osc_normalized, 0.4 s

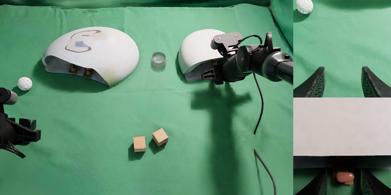R 455 -242 20, 40 6 -91, 18 -98 2, 37. L 254 269 132, 61 -6 -79, -12 -99 -2, 41. Camera -1 -13 681, 50 0 -86, -1 -100 0

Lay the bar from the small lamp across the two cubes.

[0.000, 0.000, 0.000, 0.000, 0.000, 0.000, 1.00, -0.235, 0.088, 0.120, 0.016, 0.157, 0.131, 0.16]
